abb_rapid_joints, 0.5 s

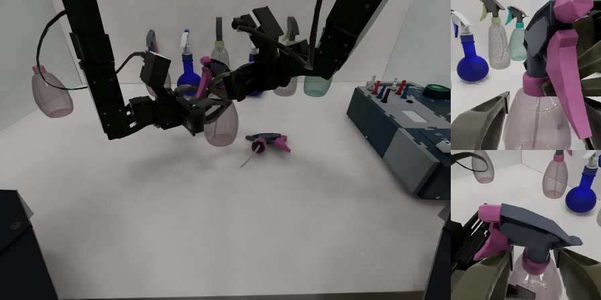R joints 38 20 50 -16 -51 3, 334 7 138, 60 72 -35, 77 -64 1, 41. L joints -27 45 45 26 -91 -1, 339 11 102, 56 -83 -5, -83 -56 1, 58. Camera -116 -8 310, 80 1 -60, 1 -100 -1
T_ROB_R: MoveAbsJ [38.4,19.6,50.0,-15.8,-50.7,3.2], vmax, fine, tool0;
T_ROB_R: g_MoveTo 41.3;
T_ROB_L: MoveAbsJ [-26.8,45.4,45.4,26.2,-90.6,-1.4], vmax, fine, tool0;
T_ROB_L: g_MoveTo 58.0;

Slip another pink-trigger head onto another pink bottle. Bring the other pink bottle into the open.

T_ROB_R: MoveAbsJ [38.6,19.7,50.1,-15.2,-51.1,3.0], vmax, fine, tool0;
T_ROB_R: g_MoveTo 0.0;
T_ROB_L: g_MoveTo 20.0;
